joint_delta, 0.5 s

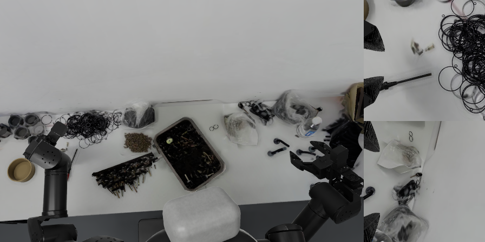R joints 3 -6 -48 -129 32 47 93, 374 -450 223, 76 30 -58, 36 -93 -1, 92. L joints -19 44 -6 -81 -48 56 -87, 424 563 80, 10 8 -99, -55 -83 -12, 40. Camera 78 37 1341, 36 -2 -93, -7 -100 0

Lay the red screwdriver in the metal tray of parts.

L550547470446573689480501
